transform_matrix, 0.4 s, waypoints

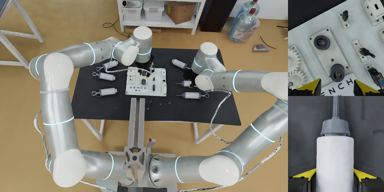R 605 -334 19, 1 2 -100, 100 0 1, 46. L 601 22 107, 1 0 -100, -49 -87 0, 48. Camera -95 20 1034, 49 0 -87, 4 -100 3
right matrix: -0.001 1.000 0.008 0.605 1.000 0.001 0.017 -0.334 0.017 0.008 -1.000 0.019; gripper: 0.046
left matrix: 0.869 -0.494 0.008 0.601 -0.494 -0.869 -0.003 0.022 0.008 -0.002 -1.000 0.107; gripper: 0.048

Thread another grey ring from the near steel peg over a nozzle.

right matrix: 0.003 1.000 -0.001 0.605 1.000 -0.003 0.025 -0.335 0.025 -0.001 -1.000 0.043; gripper: 0.058
left matrix: 0.868 -0.496 0.002 0.599 -0.496 -0.868 0.004 0.023 0.000 -0.004 -1.000 0.063
